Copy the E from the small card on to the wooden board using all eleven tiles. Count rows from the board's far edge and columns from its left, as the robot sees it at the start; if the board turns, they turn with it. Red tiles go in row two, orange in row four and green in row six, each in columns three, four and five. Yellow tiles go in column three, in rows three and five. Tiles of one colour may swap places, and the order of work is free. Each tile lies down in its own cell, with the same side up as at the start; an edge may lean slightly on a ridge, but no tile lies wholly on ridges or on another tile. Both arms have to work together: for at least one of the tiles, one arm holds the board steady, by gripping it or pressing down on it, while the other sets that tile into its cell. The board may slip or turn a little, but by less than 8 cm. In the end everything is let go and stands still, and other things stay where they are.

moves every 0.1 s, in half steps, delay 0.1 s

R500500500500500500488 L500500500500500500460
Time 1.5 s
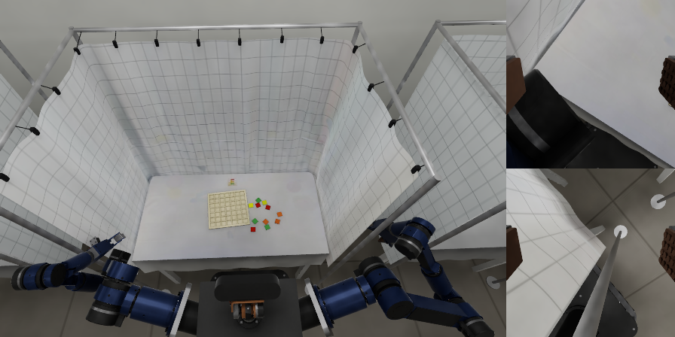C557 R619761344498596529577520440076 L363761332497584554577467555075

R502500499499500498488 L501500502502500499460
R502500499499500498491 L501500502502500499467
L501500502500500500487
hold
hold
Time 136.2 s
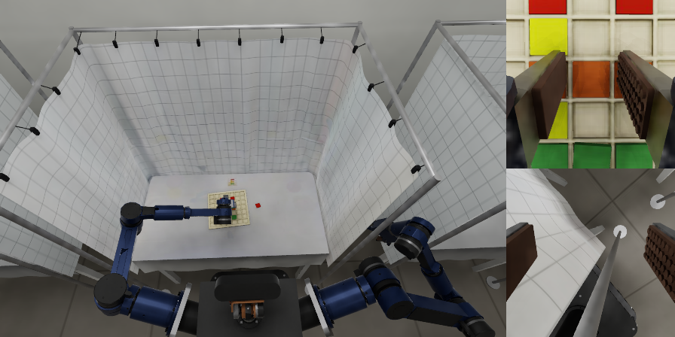C557 R619761344498596528577519439063 L464831405495593537599500514032

L500480500
L501476502
L501472502
L498484501
L498496501
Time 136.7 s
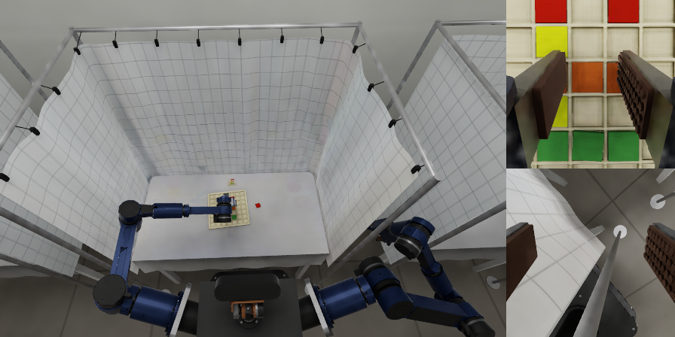C557 R619761344498596528577519439063 L465825405495593537599500513032

hold
hold
L493504485495500497500
L479510452488502492500
L474510449489502493500
L484506477
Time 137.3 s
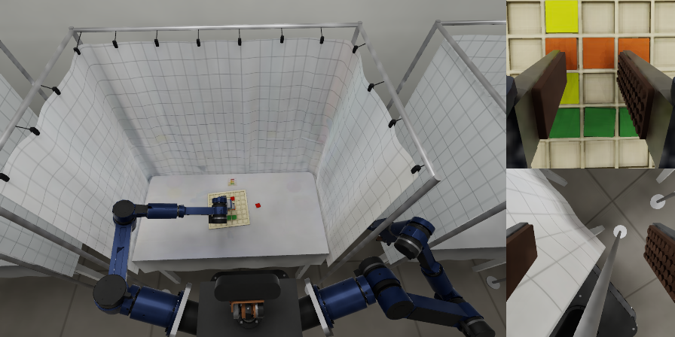C557 R619761344498596528577519439063 L462826399499595533599497512032

L494500499
hold
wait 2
L496508495498500501500
L487524487494500505500
L485528489491500505500
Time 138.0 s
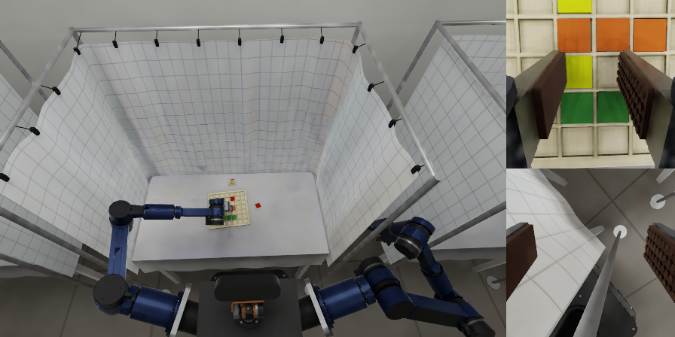C557 R619761344498596528577519439063 L460828397499595530599498512032

L495514494
hold
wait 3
L499502498
L499504498
L499504498
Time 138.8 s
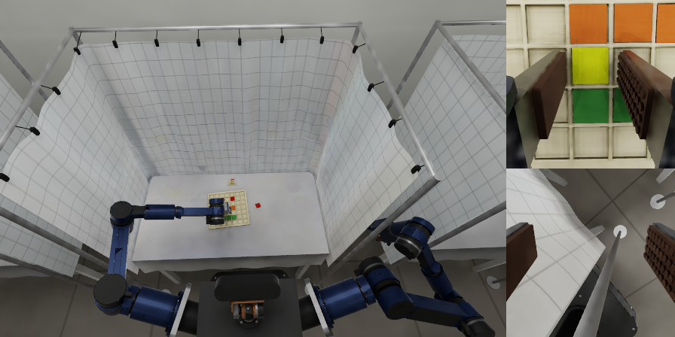C557 R619761344498596528577519439063 L458831395497596527599500513032

L499504498
hold
L500502500500498500500
L500502497
L501502494
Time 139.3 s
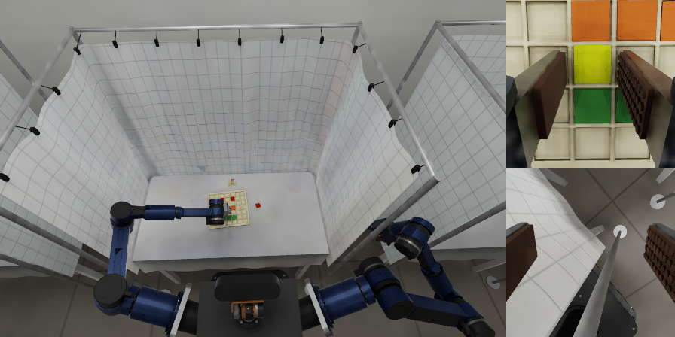C557 R619761344498596528577519439063 L458832395497596527599499513032

L501502494500500503500
L501502494
hold
hold
L500494500
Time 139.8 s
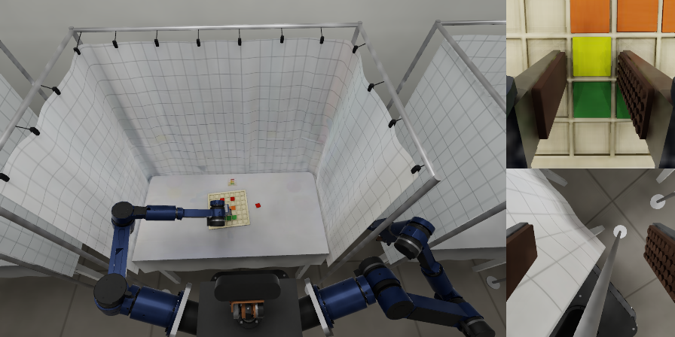C557 R619761344498596528577519439063 L458832394496596527599501513032

L501488502
L510486500
L519486495
L523486494
L523486494
L523486494
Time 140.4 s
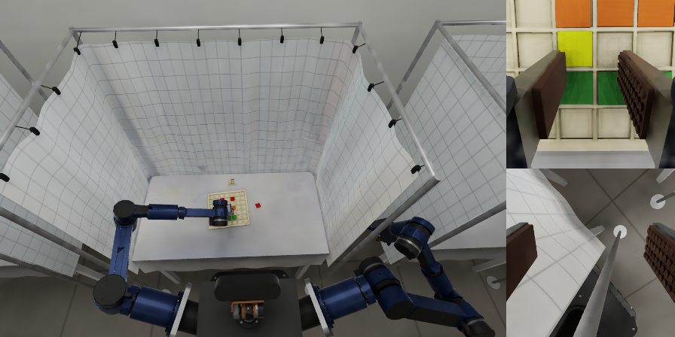C557 R619761344498596528577519439063 L462828393496596527599501513032

L525486493500500497500
L516490494
L506496498
L500500500
hold
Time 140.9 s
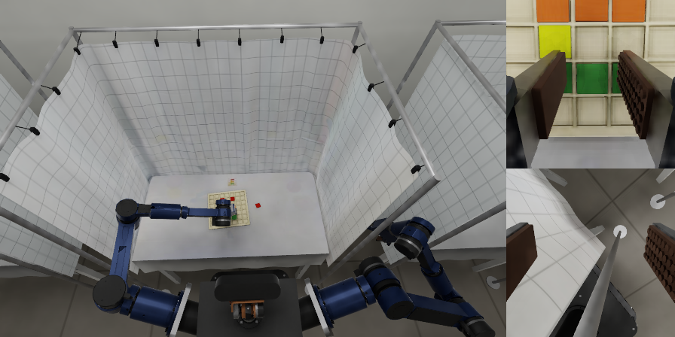C557 R619761344498596528577519439063 L466826392497596527599500514032

hold
L502500499
L504502502498504501500
L508504504497510503500
L512504505497514503500
L516506507496516501500
L519506508494520502500
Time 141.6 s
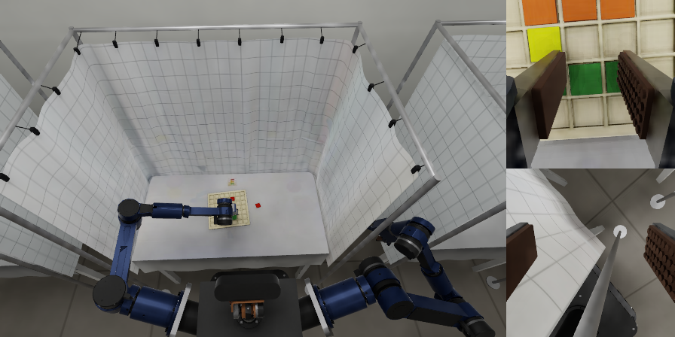C557 R619761344498596528577519439063 L468827392497597525600501505032

L522506511494524502500
L526508512494526502500
L529508513494528502500
L531506513494532499500
L534504513494532499500
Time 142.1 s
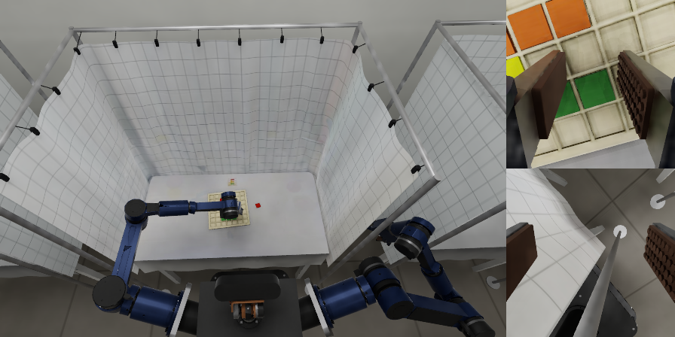C557 R619761344498596528577519439063 L475829395501598520598503479032

L535504515496534498500
L540504514496536498500
L540502517497534497500
L542500517499534496500
L540498517499536496500
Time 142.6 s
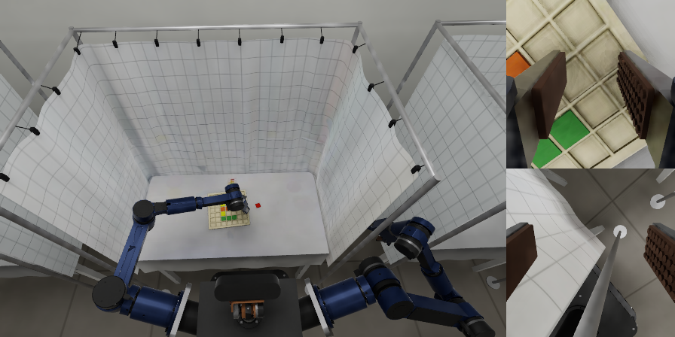C557 R619761344498596528577519439063 L485830400509599514585500447032

L541498515501536494500
L542496517502534493500
L540496517502532493500
L536494519503530495500
L535494518506528495500
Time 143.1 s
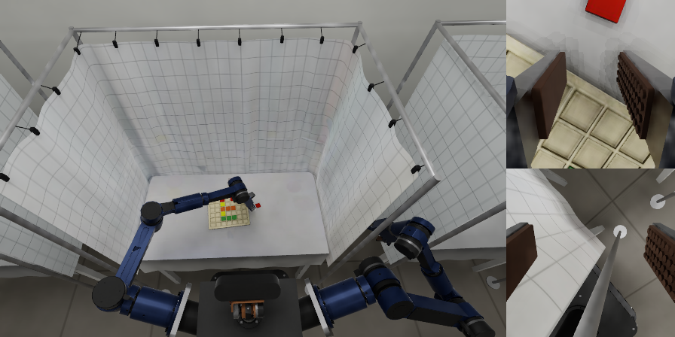C557 R619761344498596528577519439063 L496829404519598511562496421032

L533492515505526493500
L529492513503524495500
L524492517506520495500
L522494511505516496500
L516496507503512497500
